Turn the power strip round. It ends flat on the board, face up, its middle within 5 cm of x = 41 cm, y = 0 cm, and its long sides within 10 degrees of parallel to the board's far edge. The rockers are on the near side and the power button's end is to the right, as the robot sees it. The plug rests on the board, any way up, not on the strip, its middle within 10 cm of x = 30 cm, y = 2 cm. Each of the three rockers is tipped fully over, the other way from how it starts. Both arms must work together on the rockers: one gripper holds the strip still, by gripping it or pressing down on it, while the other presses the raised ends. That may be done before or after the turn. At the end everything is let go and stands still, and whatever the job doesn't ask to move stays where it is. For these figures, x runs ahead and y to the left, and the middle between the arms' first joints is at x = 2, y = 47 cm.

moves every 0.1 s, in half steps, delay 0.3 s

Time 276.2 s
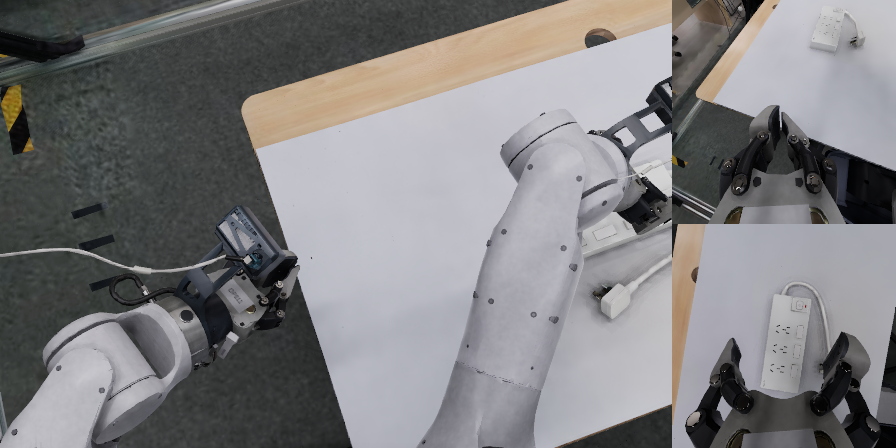C569 R591705345561572532547499412114e530680252 L488702316569545556563499423000e413671208

done
